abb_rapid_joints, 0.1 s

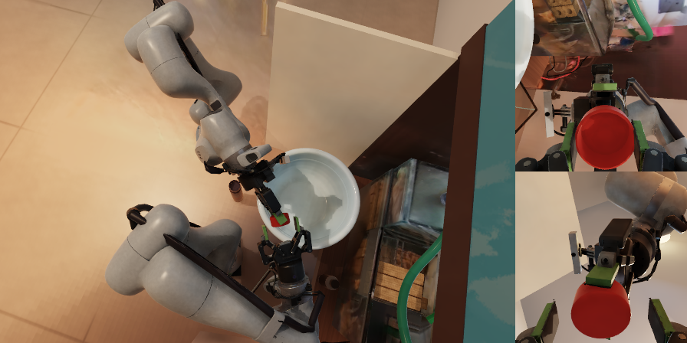R joints -24 -34 -20 -157 67 44 65, 203 -221 544, -18 94 30, -98 -21 7, 87. L joints -41 -36 -35 -147 -49 187 -62, 204 -214 547, 51 -80 -31, 13 -28 95, 54. Camera 137 -314 1310, 1 30 -95, 100 -5 0
T_ROB_R: MoveAbsJ [-24.2,-34.1,-19.9,-157.2,67.3,43.6,64.7], vmax, fine, tool0;
T_ROB_R: g_MoveTo 86.8;
T_ROB_L: MoveAbsJ [-41.2,-35.9,-35.4,-146.5,-48.8,187.3,-61.9], vmax, fine, tool0;
T_ROB_L: g_MoveTo 53.8;

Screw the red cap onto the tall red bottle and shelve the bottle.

T_ROB_R: MoveAbsJ [-23.9,-33.8,-20.0,-157.1,67.3,43.8,64.5], vmax, fine, tool0;
T_ROB_R: g_MoveTo 87.6;
T_ROB_L: MoveAbsJ [-41.2,-35.9,-35.5,-146.6,-48.8,187.4,-62.2], vmax, fine, tool0;
T_ROB_L: g_MoveTo 13.3;
